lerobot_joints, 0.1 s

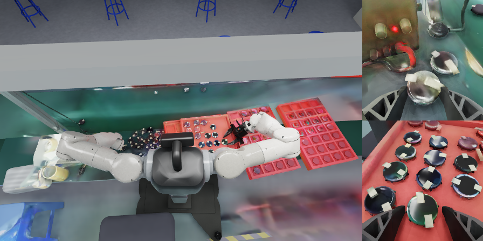R joints 27 -12 -72 -86 39 -42 61, 242 -332 89, -21 67 -71, 95 30 0, 51. L joints 166 22 -105 -103 -156 -49 42, 278 547 21, 22 67 -71, 95 -31 0, 39. Camera -195 0 1253, 46 -3 -89, -6 -100 0
{"right_j1.pos": 27.1, "right_j2.pos": -12.4, "right_j3.pos": -71.6, "right_j4.pos": -85.7, "right_j5.pos": 38.6, "right_j6.pos": -41.5, "right_j7.pos": 61.0, "right_grip.pos": 62, "left_j1.pos": 165.9, "left_j2.pos": 21.9, "left_j3.pos": -105.0, "left_j4.pos": -103.0, "left_j5.pos": -156.3, "left_j6.pos": -48.7, "left_j7.pos": 42.4, "left_grip.pos": 47}

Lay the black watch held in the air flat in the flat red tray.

{"right_j1.pos": 31.4, "right_j2.pos": -7.9, "right_j3.pos": -69.9, "right_j4.pos": -87.7, "right_j5.pos": 38.2, "right_j6.pos": -38.1, "right_j7.pos": 67.2, "right_grip.pos": 63, "left_j1.pos": 153.0, "left_j2.pos": 19.5, "left_j3.pos": -96.5, "left_j4.pos": -109.4, "left_j5.pos": -151.4, "left_j6.pos": -48.3, "left_j7.pos": 48.5, "left_grip.pos": 0}
